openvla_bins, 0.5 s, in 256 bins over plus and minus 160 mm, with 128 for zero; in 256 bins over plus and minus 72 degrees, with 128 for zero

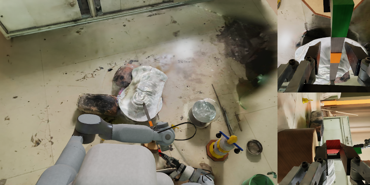R 129 363 1336, -82 -51 24, 1 -45 -89, 20. L 81 205 1346, -13 2 99, -96 23 -13, 37. Camera 1476, 2 -45 -89

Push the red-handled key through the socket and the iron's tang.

128 128 128 128 128 128 0 127 129 130 128 128 128 0
